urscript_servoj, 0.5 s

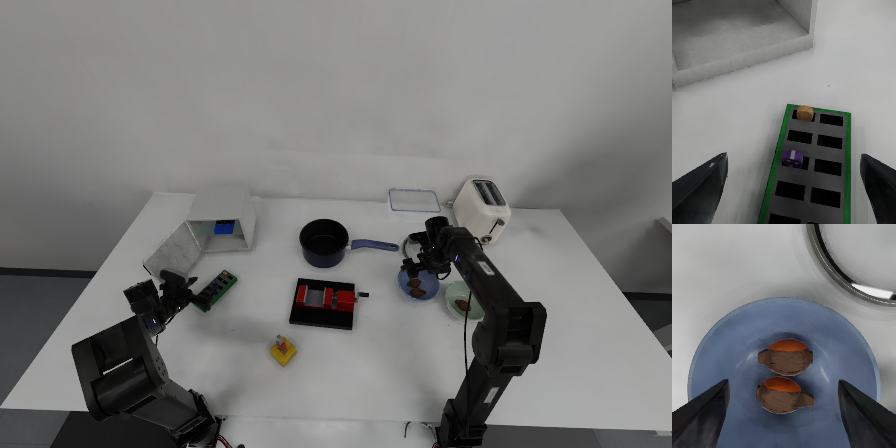R joints 4 104 91 -61 -2 -9, 405 -268 91, 24 6 -97, 23 -97 0, 62. L joints 38 87 36 8 47 35, 354 402 58, 82 -28 -50, -33 -94 0, 76. Camera -80 8 824, 68 -1 -73, 3 -100 3
servoj([0.0762, 1.8162, 1.5969, -1.0639, -0.0267, -0.1561]) # right
rq_move(75) # right
servoj([0.6579, 1.5242, 0.6302, 0.1427, 0.8221, 0.6103]) # left
rq_move(35) # left

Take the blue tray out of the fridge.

rq_move(78) # right
servoj([0.4244, 1.5271, 0.7210, 0.2808, 0.4699, 0.2537]) # left
